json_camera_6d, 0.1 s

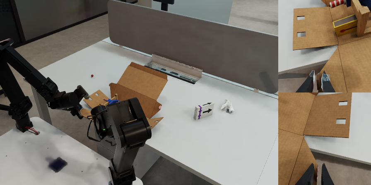R -34 181 1088, 52 24 82, 85 -4 -53, 12. L -288 72 1246, 37 15 92, 64 67 -37, 12. Camera 833, 0 -82 -57
{"right": {"position": [-0.034, 0.181, 1.088], "rotation": [0.098, -0.969, 0.226, 0.850, -0.037, -0.526], "gripper": 0.012}, "left": {"position": [-0.288, 0.072, 1.246], "rotation": [0.673, -0.723, -0.154, 0.638, 0.674, -0.372], "gripper": 0.012}}

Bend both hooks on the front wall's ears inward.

{"right": {"position": [-0.035, 0.181, 1.088], "rotation": [0.097, -0.969, 0.228, 0.851, -0.038, -0.523], "gripper": 0.012}, "left": {"position": [-0.290, 0.072, 1.245], "rotation": [0.672, -0.725, -0.150, 0.640, 0.671, -0.375], "gripper": 0.012}}
